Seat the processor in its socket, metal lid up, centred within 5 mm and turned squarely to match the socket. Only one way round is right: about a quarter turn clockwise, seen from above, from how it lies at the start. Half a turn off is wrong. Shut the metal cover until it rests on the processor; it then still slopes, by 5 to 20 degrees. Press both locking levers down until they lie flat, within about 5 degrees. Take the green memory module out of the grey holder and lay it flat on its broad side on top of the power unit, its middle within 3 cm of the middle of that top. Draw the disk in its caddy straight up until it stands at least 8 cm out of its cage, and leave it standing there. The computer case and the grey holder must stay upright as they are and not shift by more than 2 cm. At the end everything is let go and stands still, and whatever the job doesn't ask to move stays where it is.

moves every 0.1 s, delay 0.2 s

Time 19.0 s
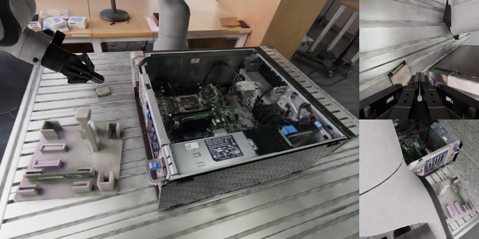C548 R446606380580558515557419511002e464472387

R499502498480468505540
R501499495477463505540
R503497495475462505540
R503496496474461505535
R503496498474461505526
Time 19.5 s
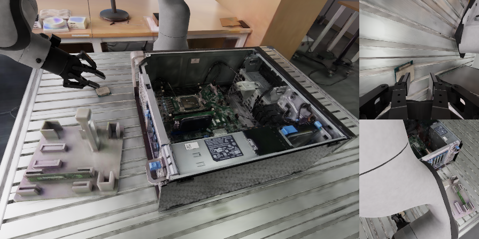C548 R444608380567567531550428549047e469468388

R503496499474461504516
R503495499474461504507
R504495498474461504500
R504495498475462504500
R504495498476464504500
